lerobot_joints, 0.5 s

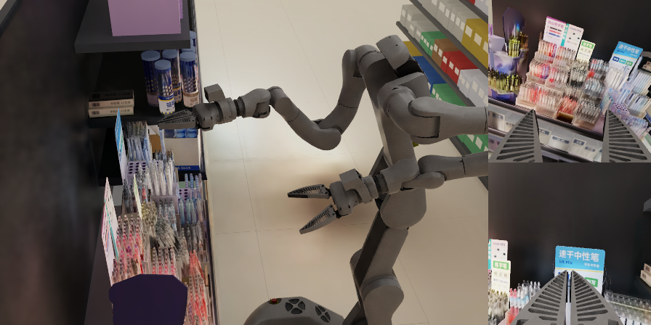R joints -58 3 -17 -130 -2 -53 2, 694 -27 456, 96 29 -1, 29 -96 3, 5. L joints 166 17 -16 -168 -36 -3 14, 316 263 302, 95 1 -32, 11 -95 28, 119. Camera 621 1561 1385, -10 -82 -56, -99 12 0
{"right_j1.pos": -58.3, "right_j2.pos": 2.7, "right_j3.pos": -17.1, "right_j4.pos": -129.9, "right_j5.pos": -1.7, "right_j6.pos": -52.6, "right_j7.pos": 1.6, "right_grip.pos": 4, "left_j1.pos": 166.2, "left_j2.pos": 17.0, "left_j3.pos": -15.8, "left_j4.pos": -168.3, "left_j5.pos": -36.2, "left_j6.pos": -3.4, "left_j7.pos": 14.2, "left_grip.pos": 99}

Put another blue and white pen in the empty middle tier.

{"right_j1.pos": -63.2, "right_j2.pos": 0.1, "right_j3.pos": -17.7, "right_j4.pos": -140.9, "right_j5.pos": -2.6, "right_j6.pos": -56.4, "right_j7.pos": 2.0, "right_grip.pos": 1, "left_j1.pos": 166.2, "left_j2.pos": 17.0, "left_j3.pos": -15.8, "left_j4.pos": -168.3, "left_j5.pos": -36.2, "left_j6.pos": -3.4, "left_j7.pos": 14.2, "left_grip.pos": 99}
